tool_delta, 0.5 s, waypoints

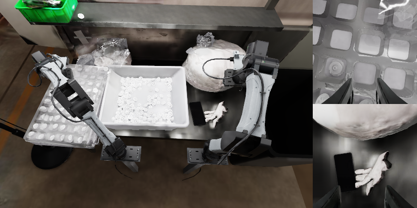R 333 595 442, 1 90 44, 100 1 -4, 46. L -500 751 587, -4 86 51, 100 0 8, 26. Camera 901, 0 88 48, 100 0 0

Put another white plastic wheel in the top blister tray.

R500500500500500500501 L490710485499487505499
